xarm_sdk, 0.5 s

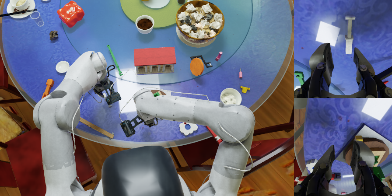R 350 -7 86, 3 4 -100, 87 49 4, 29. L 493 193 54, -17 -9 -98, -50 87 0, 37. Camera 58 -22 1139, 36 1 -93, 1 -100 -1
right.set_servo_cartesian([350.4, -6.8, 85.9, 177.7, -1.0, 119.3])
right.set_gripper_position(193)
left.set_servo_cartesian([493.1, 193.3, 53.6, 179.8, -11.0, -150.2])
left.set_gripper_position(249)

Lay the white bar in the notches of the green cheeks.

right.set_servo_cartesian([336.6, -6.7, 87.0, 177.7, -1.1, 119.4])
right.set_gripper_position(201)
left.set_servo_cartesian([476.9, 193.3, 53.9, 180.2, -13.5, -151.3])
left.set_gripper_position(247)
